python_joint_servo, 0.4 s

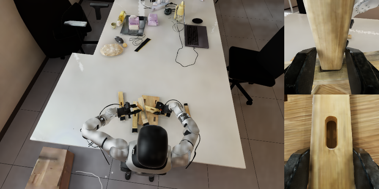R joints -55 -35 59 34 32 16 54, 344 -33 38, 11 70 -71, 98 -18 -1, 35. L joints -53 76 -91 -2 -80 -38 -39, 289 73 171, 34 -94 -7, -94 -34 -1, 25. Camera -146 40 1057, 52 3 -86, 9 -100 3
right.servo_j([-0.953, -0.612, 1.023, 0.586, 0.562, 0.285, 0.943])
right.gripper.move(0.035)
left.servo_j([-0.929, 1.326, -1.595, -0.030, -1.400, -0.671, -0.674])
left.gripper.move(0.025)

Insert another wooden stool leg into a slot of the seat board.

right.servo_j([-0.968, -0.646, 1.017, 0.521, 0.576, 0.340, 0.942])
right.gripper.move(0.056)
left.gripper.move(0.000)
